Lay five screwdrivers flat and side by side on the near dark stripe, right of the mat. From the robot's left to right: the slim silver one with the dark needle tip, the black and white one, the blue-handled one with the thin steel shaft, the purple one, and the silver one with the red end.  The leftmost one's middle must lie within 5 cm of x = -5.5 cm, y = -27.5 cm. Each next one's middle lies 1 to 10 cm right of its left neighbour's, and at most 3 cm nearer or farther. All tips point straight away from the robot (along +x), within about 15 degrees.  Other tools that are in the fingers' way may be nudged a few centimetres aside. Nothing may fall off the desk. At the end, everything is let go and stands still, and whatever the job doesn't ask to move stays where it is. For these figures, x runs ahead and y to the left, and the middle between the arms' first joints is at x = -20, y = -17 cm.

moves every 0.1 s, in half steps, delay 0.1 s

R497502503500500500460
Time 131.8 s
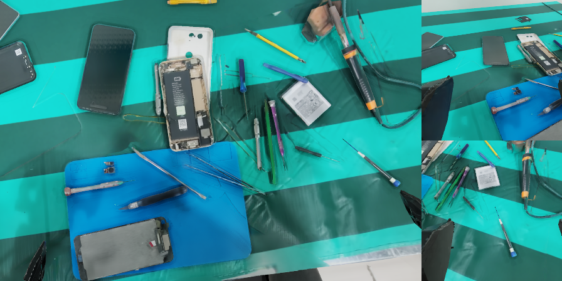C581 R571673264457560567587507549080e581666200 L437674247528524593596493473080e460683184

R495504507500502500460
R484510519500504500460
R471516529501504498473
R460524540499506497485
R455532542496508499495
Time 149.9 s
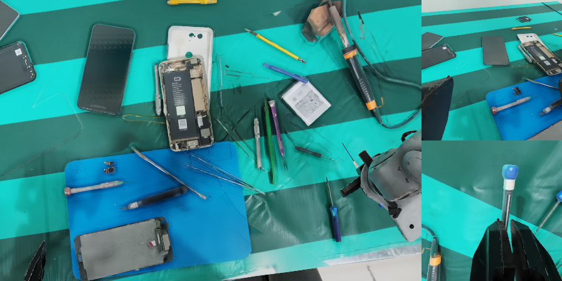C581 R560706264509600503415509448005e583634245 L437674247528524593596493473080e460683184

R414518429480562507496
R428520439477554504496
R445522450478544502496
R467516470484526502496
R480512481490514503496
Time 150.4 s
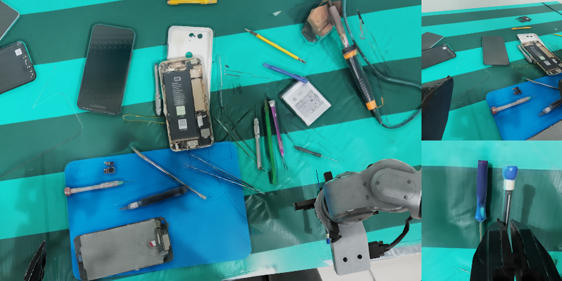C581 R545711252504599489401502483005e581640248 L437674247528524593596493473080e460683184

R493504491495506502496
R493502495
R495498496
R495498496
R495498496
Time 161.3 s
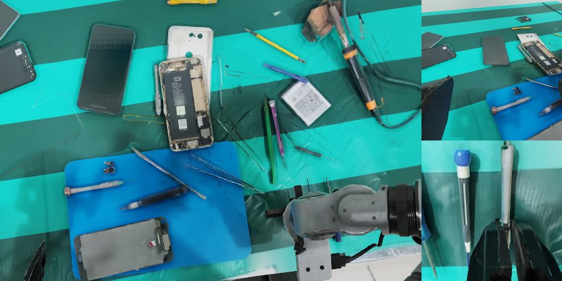C581 R535718251501600499401501486007e577652251 L437674247528524593596493473080e460683184

R499508502500502500512
R500506500500500500508
R506506502
R506506500
R506506500
R506494500
R507482503
R506462500
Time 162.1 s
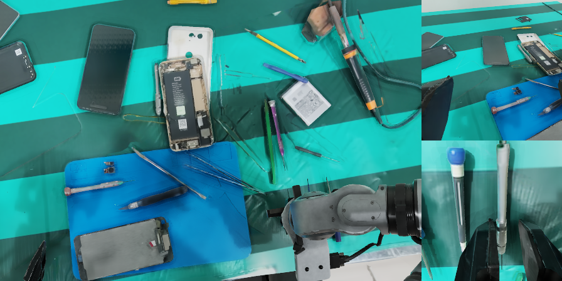C581 R534718251500600500401500486018e577651251 L437674247528524593596493473080e460683184

R496448499497502501500
R494446498493510501500
R496448500491520501500
R494460504485538500500
R494470510480554501500
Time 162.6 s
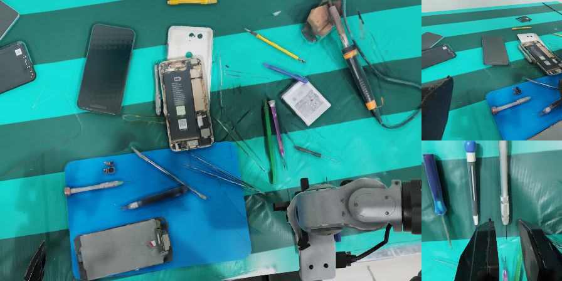C581 R535708252501600497400501494018e578646251 L437674247528524593596493473080e460683184

R493484517474572505500
R495492524474584507500
R493496527474590511500
R491498529476592512500
R489496532479594515500e514514480
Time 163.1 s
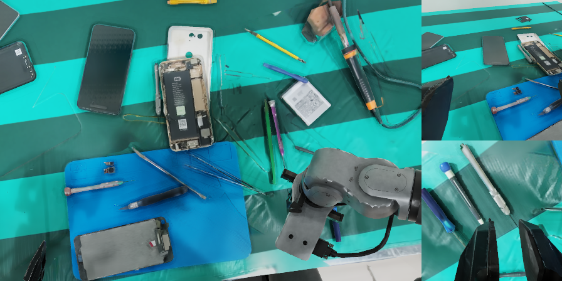C581 R534706255491598481412501547018e580645249 L437674247528524593596493473080e460683184

R488496534482594519500e516516476
R489492539487596521500
R489490543492596520500
R490490541494596519500
R489490539497594518500
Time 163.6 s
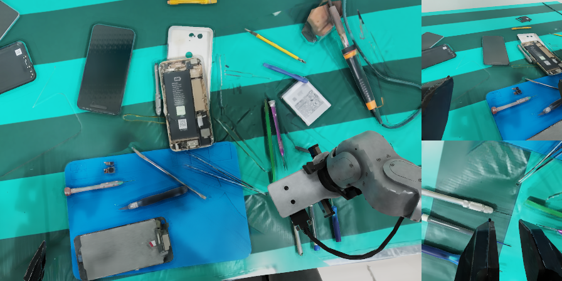C581 R532706261466593485465502594018e583647243 L437674247528524593596493473080e460683184

R491490538500590517500
R494492536500588515500e507536473
R493490534503580514500e499550476
R494488532504574510500
R499486534506566507500
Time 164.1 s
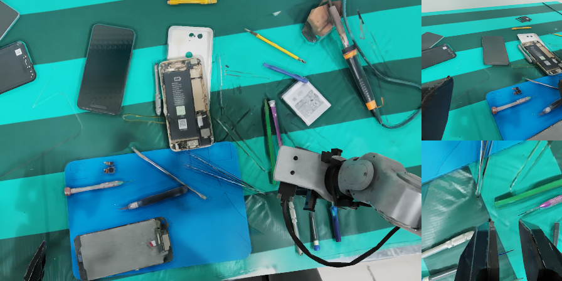C581 R531707267454588511530503595018e585654238 L437674247528524593596493473080e460683184

R500490528504562506500
R503492525505560504500
R504494521503558503500
R506500522501560503500
R505506519501562503500e480528492
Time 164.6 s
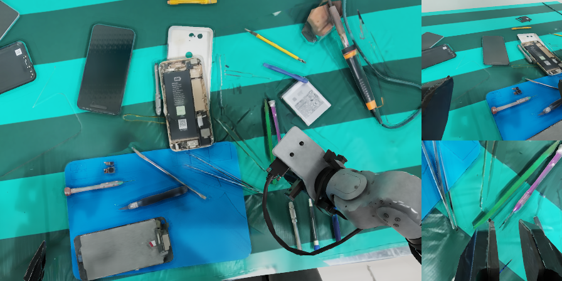C581 R530706273462585536570500572018e579668234 L437674247528524593596493473080e460683184

R501514518501568503500e479528487
R499522519500574504500
R494526515498566506500
R501528513499558502500
R504522510500538500500
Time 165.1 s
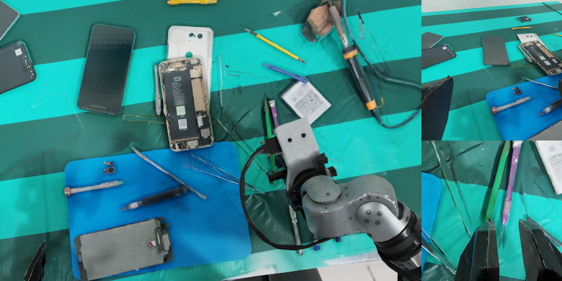C581 R529709277483584552595501530018e572676231 L437674247528524593596493473080e460683184

R506518507501524498500
R503510503501510498500
R496506499
R496502499
R496502499
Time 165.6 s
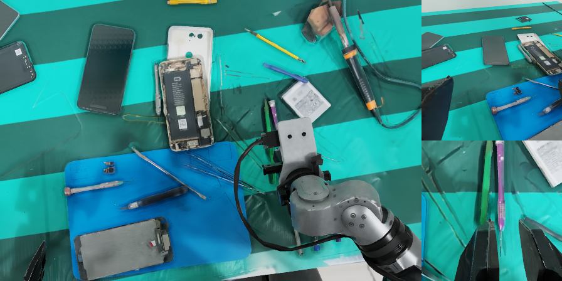C581 R530712279491584554599500516018e569679229 L437674247528524593596493473080e460683184

R496502499
R496502499
R496500499
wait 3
R500506506
R503512514500502500500
R506520522
R506524524
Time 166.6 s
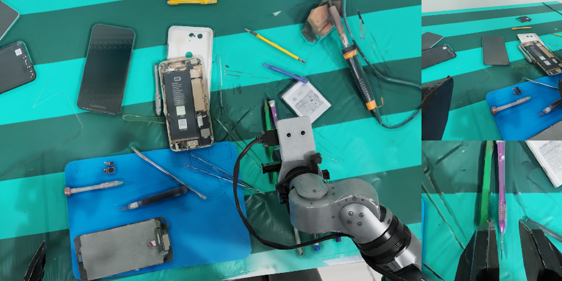C581 R530713280491584553599501515018e568679230 L437674247528524593596493473080e460683184

R504524521
R501520518
R499512513
R498508510
R499502508
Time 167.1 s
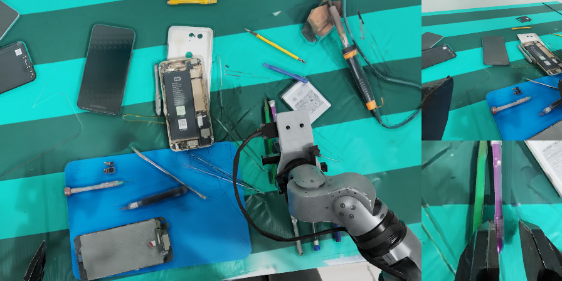C581 R530718283492584553599500515018e567680231 L437674247528524593596493473080e460683184

R500500504
R501500503500500500482
R501500503500500500482
R502500501500502500494
R504500501500502500494
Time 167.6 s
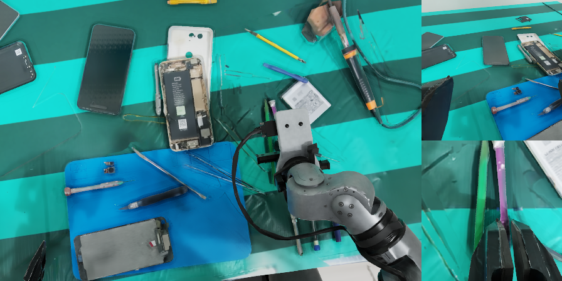C581 R530718283491584554599501515006e567680231 L437674247528524593596493473080e460683184

R502500501500500500494
hold
R502488501
R502478501
R500460500
R494446500
R497444497499488502495
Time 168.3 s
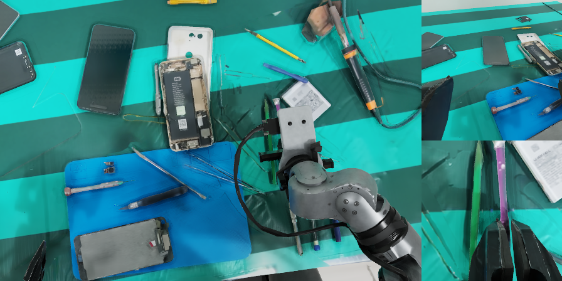C581 R531713284493584554599499514006e569678232 L437674247528524593596493473080e460683184

R499448493497478503495
R503460486494456504495
R504470480491440505495
R507482477490436503495
R504490478490438503495
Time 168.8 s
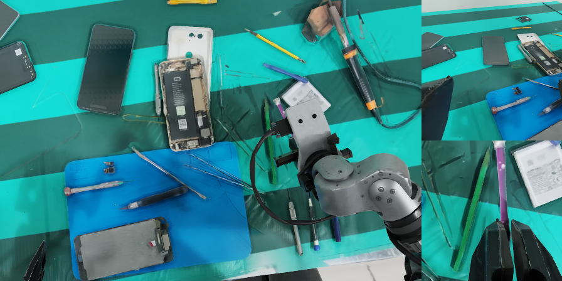C581 R533706282479586547592501539006e575672236 L437674247528524593596493473080e460683184

R509496484494448500495
R514496491496456499495
R514494493499460497495e534444507
R515494495499460497495e534436507
R506496491498458499495
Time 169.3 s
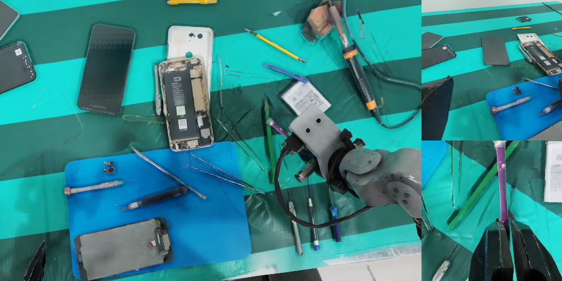C581 R536706277465589530571504570006e581663237 L437674247528524593596493473080e460683184

R502498490497456501495
R508498490498452499495
R513498490498448499495
R515498489499440497495
R520498487499434497495
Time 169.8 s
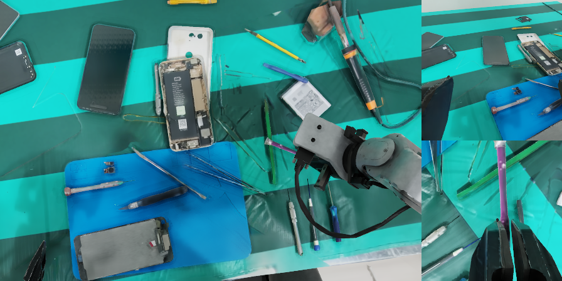C581 R538706274457589512542508590006e585652238 L437674247528524593596493473080e460683184

R524498484499426497495
R528500483499422497495
R530498484501420498495
R533498483501420498495
R531498482501422498495
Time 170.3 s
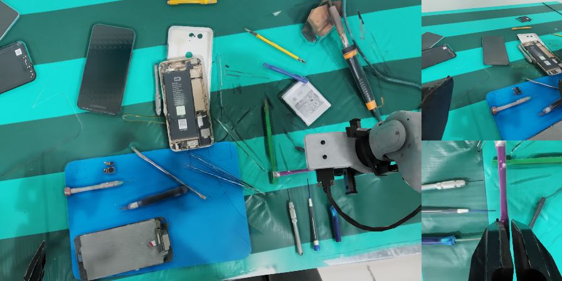C581 R543706269457589485487511599006e586648240 L437674247528524593596493473080e460683184

R528498483500422500495
R530498484497424501495
R530496484497424501495
R533496483497424501495
R533496483495424502495
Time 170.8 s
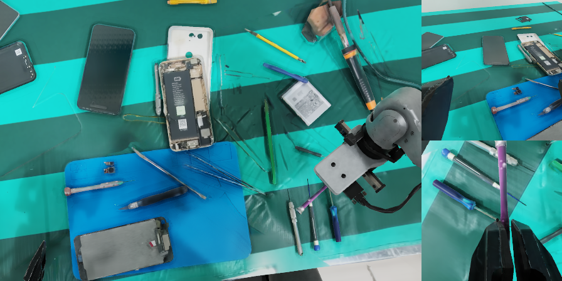C581 R548705264472587460434512574006e582650245 L437674247528524593596493473080e460683184

R535502484493422501495
R535506482491420501495
R535514473487420501495
R536522469486422499495
R531524476488434497495
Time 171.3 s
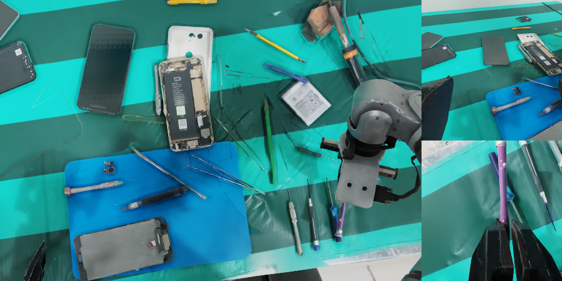C581 R553707260501585447403514519006e575650253 L437674247528524593596493473080e460683184

R529524486491446496495
R523518496497466497495
R516512502499482497495
R509504504501494498495
R503502503e493490506
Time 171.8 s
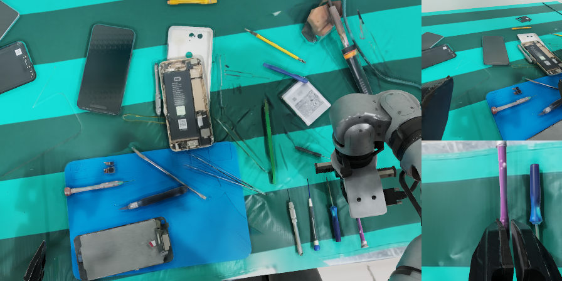C581 R557711257519581445402514486006e569653257 L437674247528524593596493473080e460683184

R505498504e498488506
R504498506
R503498503
R502498505
R502498505
